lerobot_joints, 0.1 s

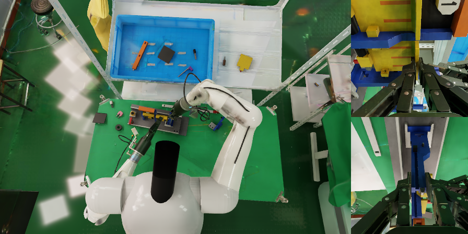R joints 124 -67 -91 75 -76 -72 -119, 425 -24 175, 6 34 -94, -98 20 0, 20. L joints -13 68 26 -71 -2 43 -7, 408 37 144, 85 -52 0, 0 0 100, 5. Camera 40 -42 1347, 30 -1 -95, -1 -100 1
{"right_j1.pos": 124.2, "right_j2.pos": -67.1, "right_j3.pos": -90.6, "right_j4.pos": 74.7, "right_j5.pos": -75.8, "right_j6.pos": -72.2, "right_j7.pos": -119.2, "right_grip.pos": 21, "left_j1.pos": -13.2, "left_j2.pos": 67.8, "left_j3.pos": 26.2, "left_j4.pos": -71.4, "left_j5.pos": -2.3, "left_j6.pos": 43.4, "left_j7.pos": -6.9, "left_grip.pos": 5}

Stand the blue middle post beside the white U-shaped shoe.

{"right_j1.pos": 124.2, "right_j2.pos": -68.1, "right_j3.pos": -90.6, "right_j4.pos": 74.1, "right_j5.pos": -75.9, "right_j6.pos": -72.1, "right_j7.pos": -118.7, "right_grip.pos": 0, "left_j1.pos": -13.2, "left_j2.pos": 67.8, "left_j3.pos": 26.2, "left_j4.pos": -71.4, "left_j5.pos": -2.3, "left_j6.pos": 43.4, "left_j7.pos": -6.9, "left_grip.pos": 0}
